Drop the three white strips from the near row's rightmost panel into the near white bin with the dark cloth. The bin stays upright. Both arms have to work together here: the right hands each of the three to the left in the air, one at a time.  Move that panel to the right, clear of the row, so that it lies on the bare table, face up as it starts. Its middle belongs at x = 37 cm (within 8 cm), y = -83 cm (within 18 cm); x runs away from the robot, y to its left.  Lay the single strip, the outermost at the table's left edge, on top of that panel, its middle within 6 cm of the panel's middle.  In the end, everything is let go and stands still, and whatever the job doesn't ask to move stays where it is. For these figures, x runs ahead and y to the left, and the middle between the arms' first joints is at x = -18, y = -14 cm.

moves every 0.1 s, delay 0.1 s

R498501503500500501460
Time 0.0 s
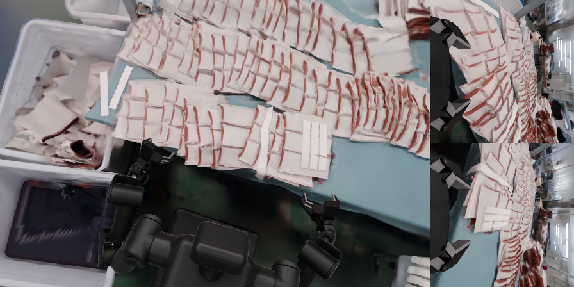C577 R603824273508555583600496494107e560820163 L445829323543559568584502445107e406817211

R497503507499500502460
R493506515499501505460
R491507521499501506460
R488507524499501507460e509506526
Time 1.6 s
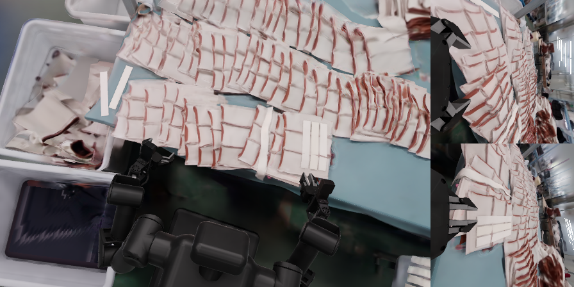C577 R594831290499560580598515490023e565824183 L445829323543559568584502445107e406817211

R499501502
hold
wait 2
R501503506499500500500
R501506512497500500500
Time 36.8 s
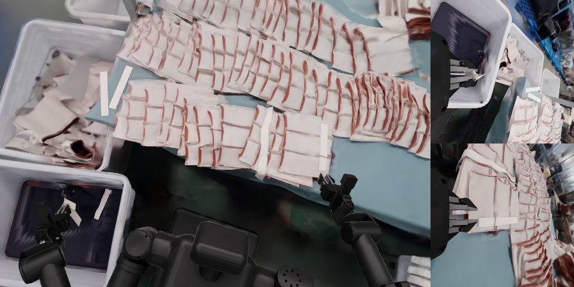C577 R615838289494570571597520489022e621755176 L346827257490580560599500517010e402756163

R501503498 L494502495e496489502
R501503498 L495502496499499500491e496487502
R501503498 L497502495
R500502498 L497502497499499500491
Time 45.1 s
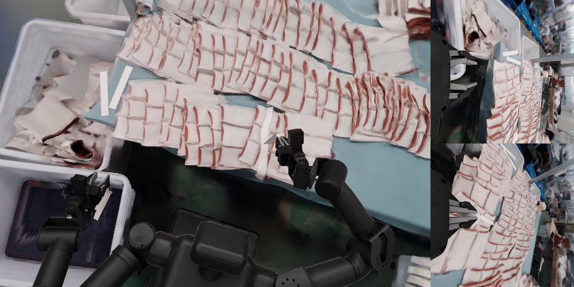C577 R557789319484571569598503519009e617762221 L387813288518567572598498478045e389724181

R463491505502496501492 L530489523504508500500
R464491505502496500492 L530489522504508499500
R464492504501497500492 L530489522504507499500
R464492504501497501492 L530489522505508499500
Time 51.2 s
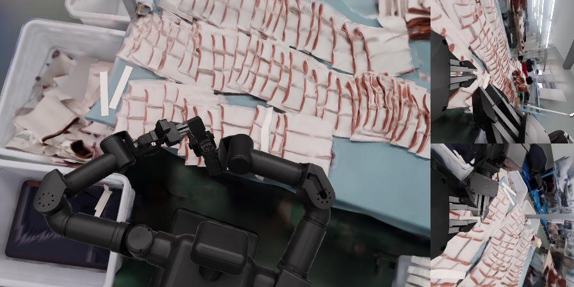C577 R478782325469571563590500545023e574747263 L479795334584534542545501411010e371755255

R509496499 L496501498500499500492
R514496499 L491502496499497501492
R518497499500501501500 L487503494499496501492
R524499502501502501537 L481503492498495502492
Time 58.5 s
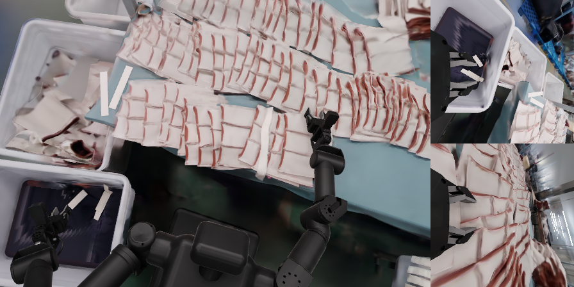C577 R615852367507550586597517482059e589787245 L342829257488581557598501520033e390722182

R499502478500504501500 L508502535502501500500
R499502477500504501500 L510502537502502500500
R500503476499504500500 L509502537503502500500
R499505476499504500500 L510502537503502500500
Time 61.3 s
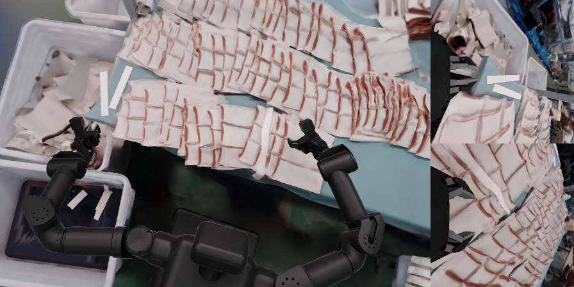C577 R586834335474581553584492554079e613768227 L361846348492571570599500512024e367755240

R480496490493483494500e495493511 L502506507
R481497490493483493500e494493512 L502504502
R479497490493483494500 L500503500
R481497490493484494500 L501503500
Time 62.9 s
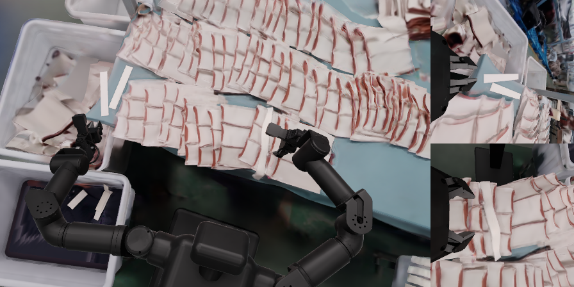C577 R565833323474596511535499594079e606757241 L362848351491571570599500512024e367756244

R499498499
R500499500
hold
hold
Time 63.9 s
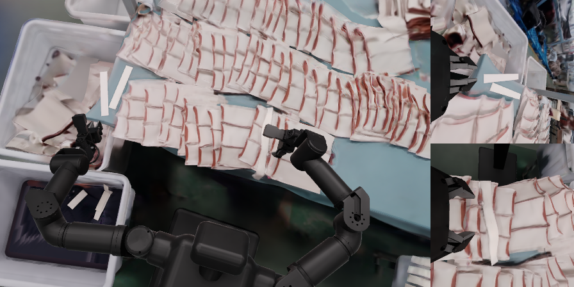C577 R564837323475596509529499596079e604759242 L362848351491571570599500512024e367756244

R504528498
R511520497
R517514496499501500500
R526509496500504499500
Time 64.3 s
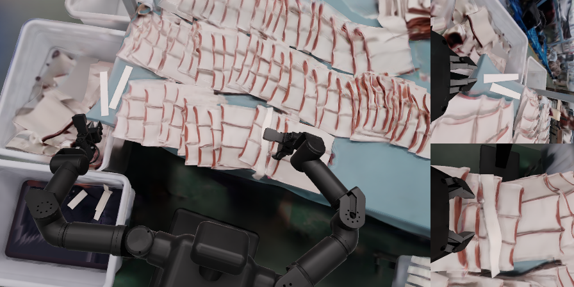C577 R565846322474596508527499596079e604763242 L362848351491571570599500512024e367756244

R530508496500506499500
R533508495501506499500e510509485
R533508494502505499500e511509483
R531508490502504500500 L500502504
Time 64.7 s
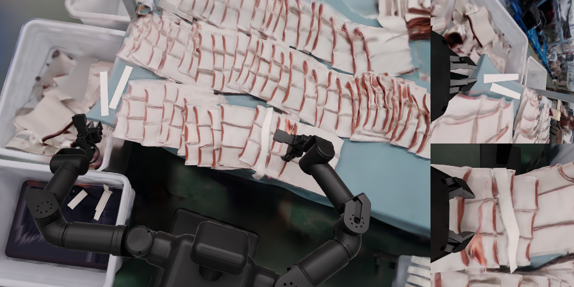C577 R578849321477597511534497594079e607765237 L362848351491571570599500512024e368757244

R530507490503502500500 L500503508
R530507488503501499500 L500508519
R531507487502500499500 L499511527
R530507485501499499500 L500513531
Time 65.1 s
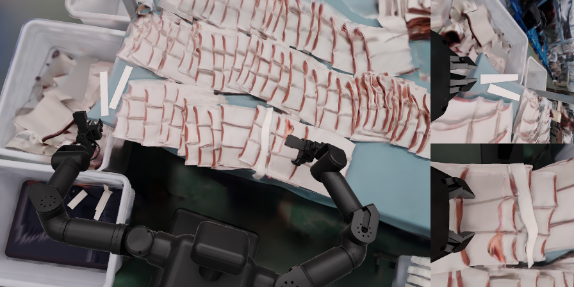C577 R590851317478596516536493593079e612766230 L361850356491571570599500512024e369758250

R531508485501499499500 L499514531
R530508484501498500500 L499514529500501501500
R531508483500498500500e506507483 L498514526
R532508483499498498500e505506486 L498513516
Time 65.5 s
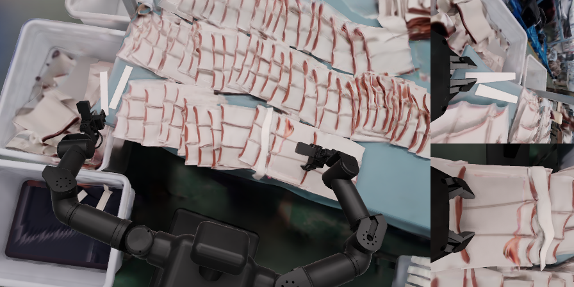C577 R600853312478596517533491594079e615766224 L362854368492570570599500512024e374762262

R530507485499498498500 L498511508
R531505485497497495500 L498509503
R533504485496497493500 L500506501
R531502487496498492500 L500504500
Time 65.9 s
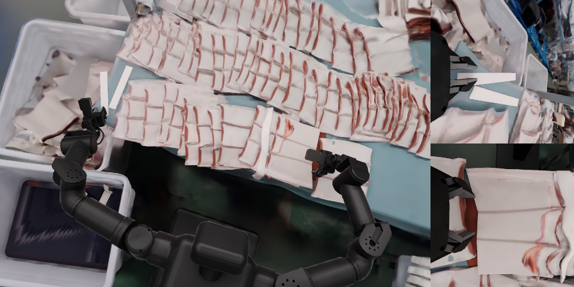C577 R612856306481597514528492596079e617767220 L361859373491570570599501511024e379765269

R533501488495499491500 L500503499
R532501488495499491500 L501502499500501500476
R532500490495499491500 L501502499499501500476
R532500491495499492500 L500502498499500500487
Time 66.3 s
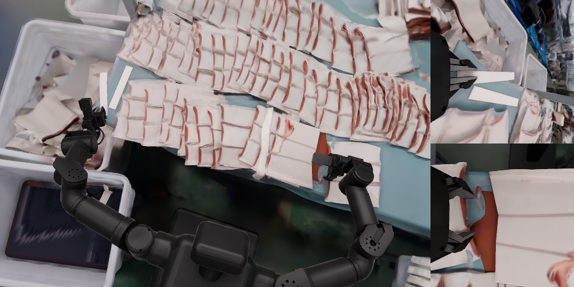C577 R627857300495600506524496597080e617766220 L361859373492570571599501511011e379765269

R533501492495500491500e497505504 L501502498499500500492
R533501493495502491500e497506505 L501502498499500500492
R526502494496503493500 L501502498499501500492
R519502496497502495500 L501502498
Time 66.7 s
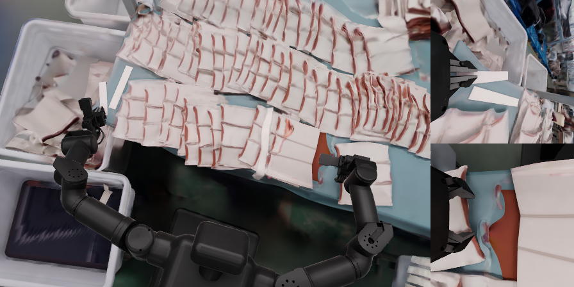C577 R638857297506600500524499597080e616767221 L361859373491570571599501511009e379765270

R517502496498502495500 L501502498
R518502495498503495500 L500502498
R516502495498503496500 L500502499
R514502495498502497500 L500501499
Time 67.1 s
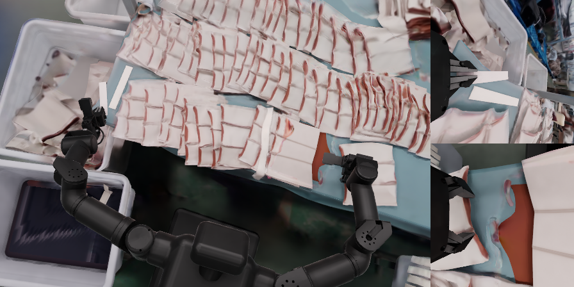C577 R646857297513599497527499596081e615767223 L361859373492570571599501511009e379765269

R512503495498502497500
R509503495499502497500
R507503495
R507503495498501498500
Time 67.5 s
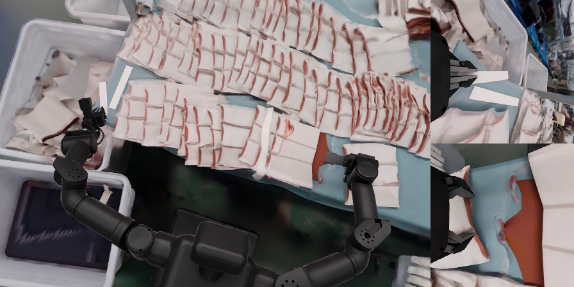C577 R649857297517599496529499596081e614768225 L361859373492570571599501511009e379765269

R509503495498502498500
R508503495498502498500
R508503495
R506503495
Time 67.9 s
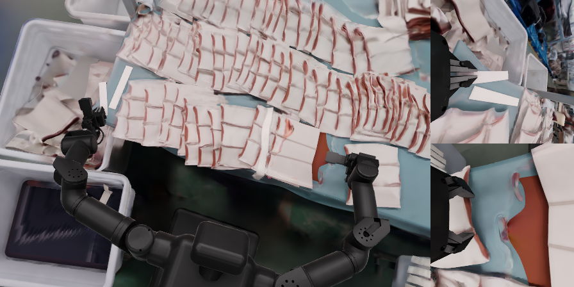C577 R651857297518598495530499595081e614768226 L361859373492570571599501511009e379765269

R504503494
R502503495
R502503495
R502503495
R502503495
R501502496
R501502496
R501502496
R501502497
R501502497
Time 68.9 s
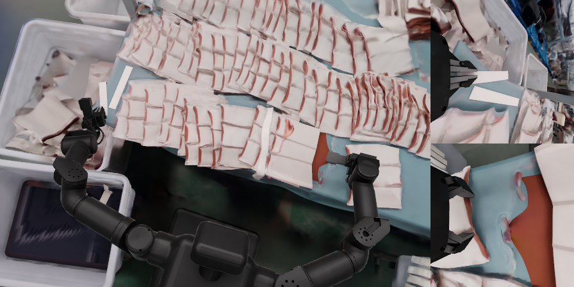C577 R652857296519598494531500595081e614768226 L361859373492570571599501511009e379765269

R500502497
R500502498
R500502498
R500502498
R500502498
R500502498
R500502498
R500502498
R500502498
R498500499 L500496499
R496499499 L499490500
R493491500 L498477502
R491484501 L496465507
R490470505 L495449512504499499492
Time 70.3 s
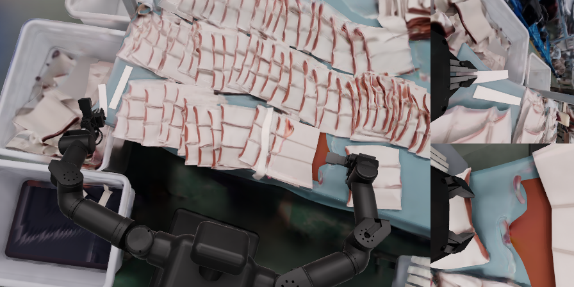C577 R651856295519598492532502595081e615767224 L361856371492573568600502510009e377763266

R489460506 L495440512504499499492
R488450507503499500500 L494433513504499499492
R488445506503499500500 L494431514504499499492
R486447507506498500500 L494430514504499499492
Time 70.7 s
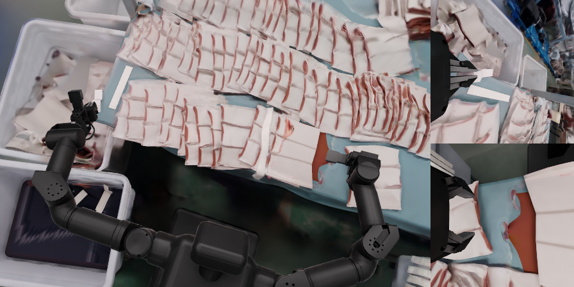C577 R646841294519598492531502595081e618761219 L359836372492573568599502510009e373758260

R483451508508496500500 L494430513504499499492
R481462506509495501471 L495438512505499499492
R481471507510495501471e505498480 L496448510504499499492
R482477506509496501480e504500482 L495455507
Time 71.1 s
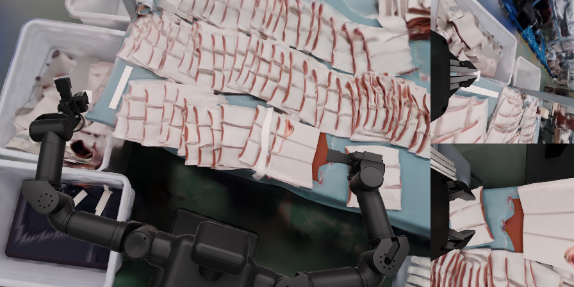C577 R640825295519598502527493596064e621755211 L357815375492573568599501510009e372755257

R476480506512494501500 L500454507504501500492
R471480508515493501500 L507454506504502500492
R480486505509495501500 L506467505503501499492
R479485505510494501500 L510474502503502499492
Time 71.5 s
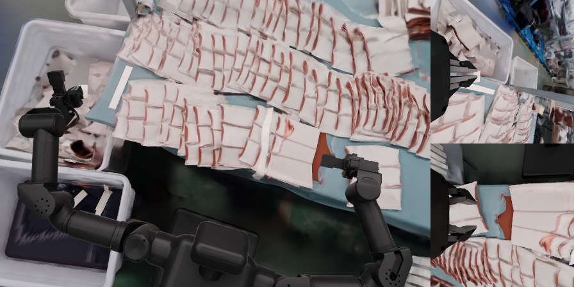C577 R631819297517597518520479596052e623755202 L358800375493572569600501508009e372753257

R472481507514493502500 L518476498502504500492
R468478506516492502500 L526477496503506500492
R468478506516492502500 L531482494503507499492
R468478505516492502500 L532487492502507499492
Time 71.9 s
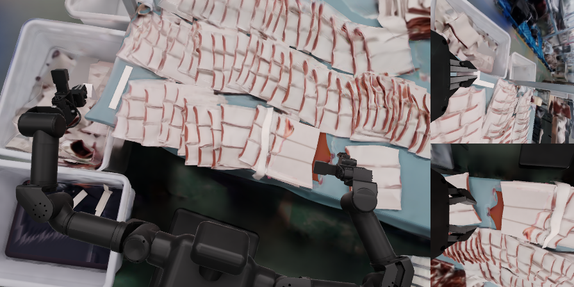C577 R620812299512592538512461591052e623754194 L367794373498572569600501501009e371753256

R468478506516492501500 L532486492503507499492
R468478505515492501500 L532486492503507499492
R467478505515491501500 L532486492502506500492
R467478505516491501500 L533486493502507500492
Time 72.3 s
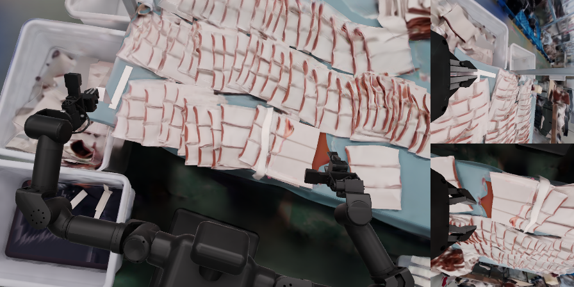C577 R608804302505581558503442581052e623753186 L381792368506572569600501490009e370754252

R467479505516492502500 L533486493502507499492
R467480504515492502500 L532487492502507499492
R467480504514492502500 L532486492503507499492
R466484502513492502500 L532486492503506499492
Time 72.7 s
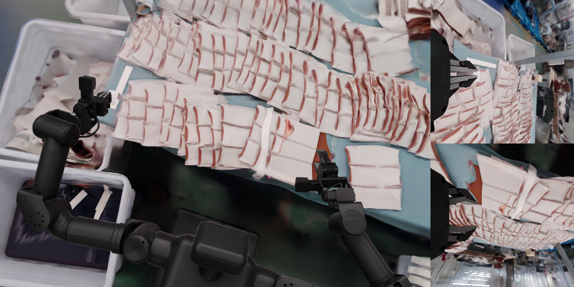C577 R595797304496566575496425566052e622752181 L395789363514572568598501479009e369754251

R465487501513493502500 L532486492502506499492e501504502
R463491498512494502500 L533487492502507499492e501504503
R462494497511495502500 L535487493502508499492
R462495496510495502500 L534489492502507499492
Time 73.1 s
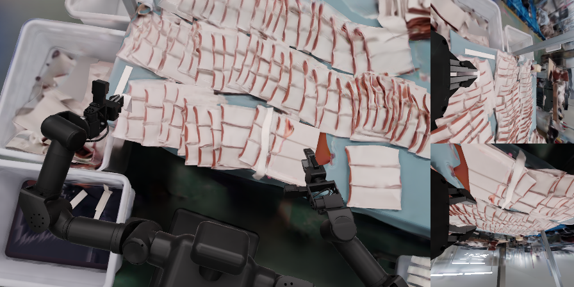C577 R581792304487551585493414551052e622753179 L408786359521572566595501470009e369755251

R462496496510494503500 L533490492502507499492
R462496496510495503500 L533491492502507499492
R462498496510495503500 L534491492502507499492
R459497495510494503500 L535492492502507499492
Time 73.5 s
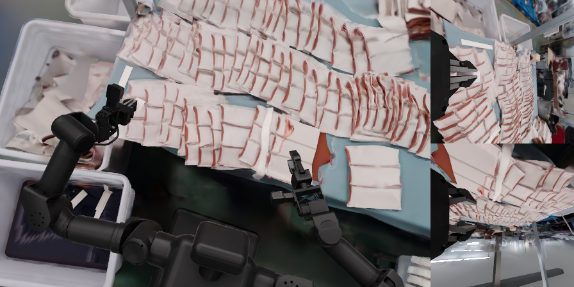C577 R569791303482539590493408539052e622754181 L420785354527572564592501461009e370754252

R461498495509495503500 L535493492502507499492
R460498495509495503500 L535494491502507499492
R460498495509495503500e498526520 L534494491501507499492
R460498495509495503500e496530520 L535494491501508499492
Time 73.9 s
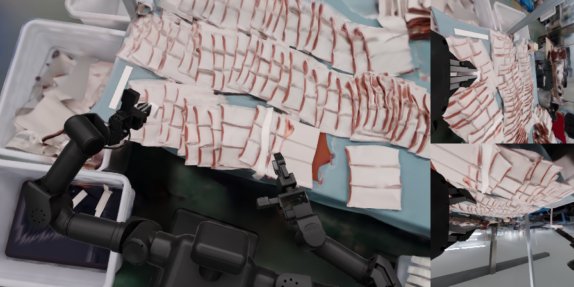C577 R552789301474523594494403522052e623760189 L436784349535572561587501450009e371753255

R462500494509495504500 L535494492501507499492
R461498495509495504500 L535495491501507499492
R465499495508495503500 L535495491501507499492
R468498496508495503500 L534494490501507499492
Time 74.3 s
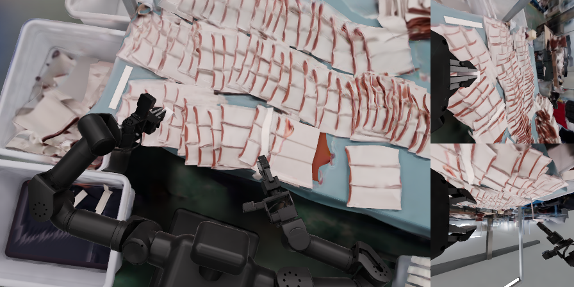C577 R537789300467509594497400509052e620771198 L450784344541572556580501441009e373751259

R478499498506497502500 L534494491501507499492
R482499498504498501500 L535494491501507499492
R490498500e495513504 L535495491501507499492
R494499500e496509500 L535495490501507499492
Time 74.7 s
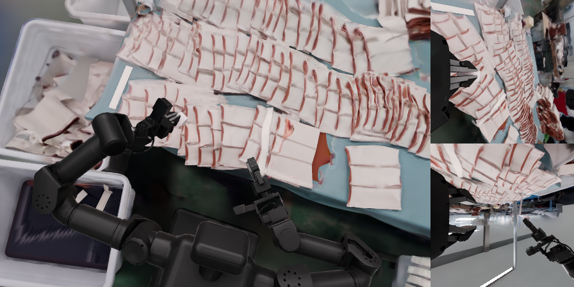C577 R529788299464501593499400501052e618777203 L462783340546572552574501433009e375749264

R498498501 L535495490501507499492
R499497501 L536495490501508499492
R500496501 L535495491501507498492
R500496501 L536494490501507498492
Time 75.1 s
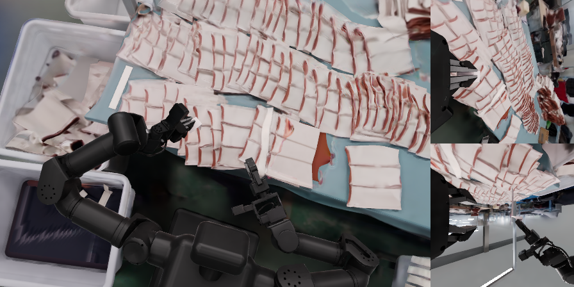C577 R528789298463502593499400501052e617780203 L478782334552572546565501424009e380745271

R500496501 L536495490500507499492
R500497501 L536495490500507499492
R500498501 L535494491501507499492e517485515
L535494491501507499492e517484515
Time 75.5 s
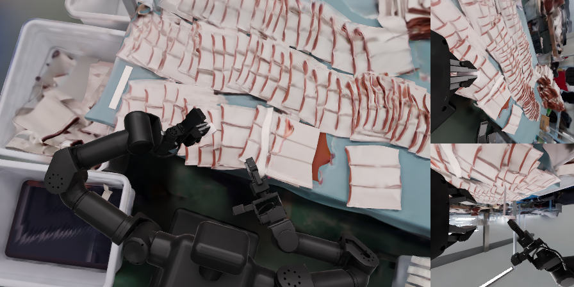C577 R528788298463501593499400501052e617780203 L492782329557572540557501418009e386742279

L535493491501507498492
L535493491501507498492
L535494491500507499492
L537494491500507499492
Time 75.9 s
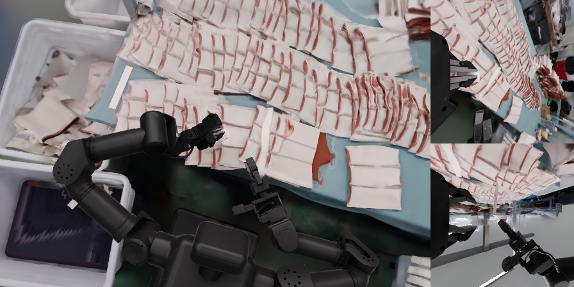C577 R528788299463501593499400501052e617779203 L504782324561572534548501413009e393737284

L534493492501506498492
R499500501e498505497 L530493492501506498492
R497500505e497507501 L524493495501504498492
R496502509 L519492498501503498492
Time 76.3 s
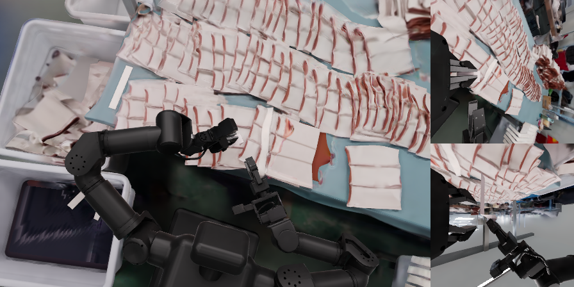C577 R527788299463501593499400500052e617780204 L517782319563572527539501408009e402734290

R494501515 L512493500
R494500519 L508493501
R493498521 L505493502
R494498519 L504493503
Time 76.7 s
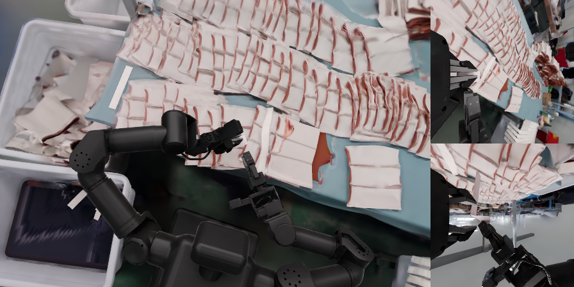C577 R525789305463501593499400501052e614783209 L521782318564572526536501407009e405733292

R495498516 L504493503
R497499509 L504493503
R498498508 L502496501
R498498509 L501497501
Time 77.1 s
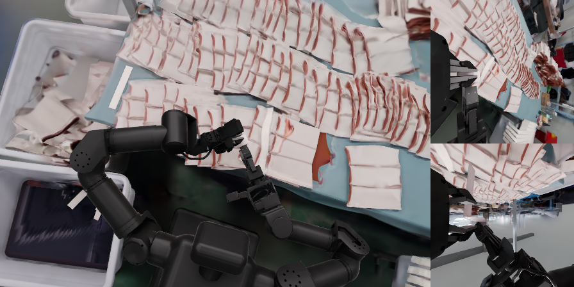C577 R523788310463501593499400501052e612785214 L521781318565571526537501407009e406733292

R497497508
R497497506
R499498505
R500498505501500500460
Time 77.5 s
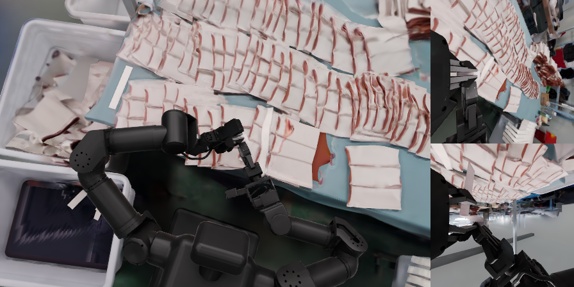C577 R521787313463501593499400501052e611785217 L521780319565571527537501407009e406733292

R499497505501500500460
R498497504500500500460
R499497503500500500478
R501497502500500500492
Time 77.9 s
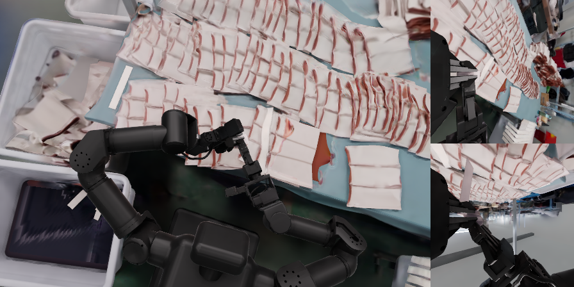C577 R521787314463500593499400500009e610785218 L522780319565571527537501407009e406733292

R501498501500500500492
R501498500500500500492
hold
hold
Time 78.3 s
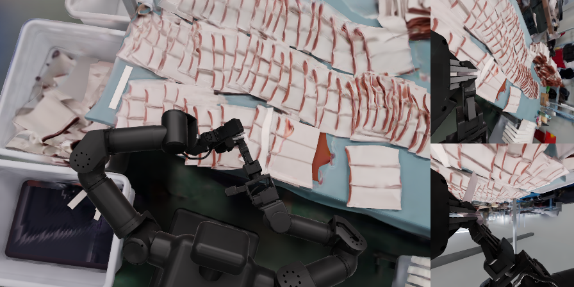C577 R521786315462500593500400500009e610785218 L522780319565571527537501407009e406733292

hold
hold
L500501500500500500514
L500501500500500500512
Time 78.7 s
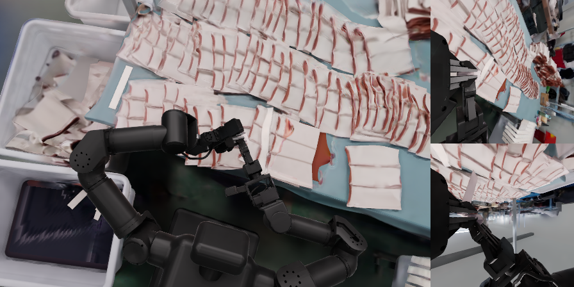C577 R521786315462500593499400500009e611785218 L522780319565571527537501407010e406733292

L500501500500500500510
hold
hold
hold
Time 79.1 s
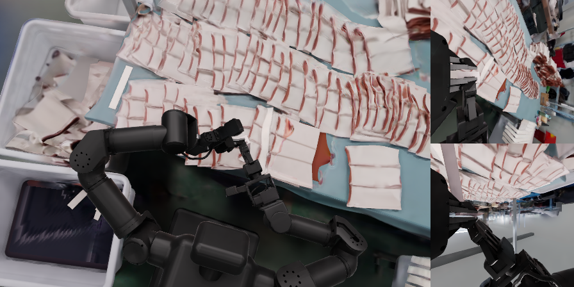C577 R521786315462500593499400500009e611785218 L522780319565571527537501407020e406733292

hold
L499499500
L499498500
L497495501
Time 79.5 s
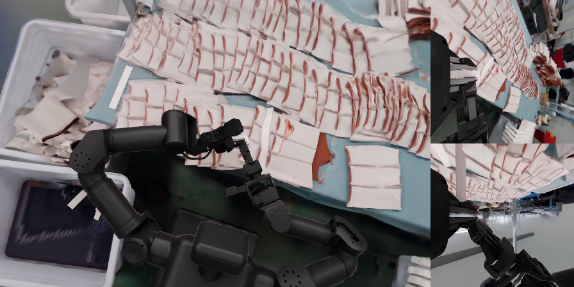C577 R521786315463500593499400500009e611785218 L521780319565571527537501407020e405733292

L495491502
R503500498 L491488502500499499500
R506500496 L487487502
R511501493500501500492 L481489502500497499530
